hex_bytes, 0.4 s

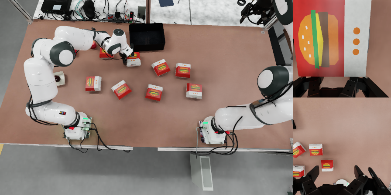R 589 621 643, 1 100 -7, 99 -2 -14, 89. L -181 1114 700, -1 100 1, 10 1 -99, 59. Camera 1133, 1 95 30, 100 -1 0

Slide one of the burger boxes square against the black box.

80080080080080080000F8028027FF80080080058A
